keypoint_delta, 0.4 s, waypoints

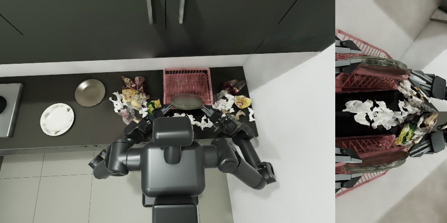R 248 1081 369, -70 18 69, 30 -81 51, 22. L 4 1077 380, 72 15 68, 31 81 -51, 12. Camera 1238, 0 95 30, 100 0 0

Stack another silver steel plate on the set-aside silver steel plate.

R489505509501495502498502497 L505503511502502498499495502
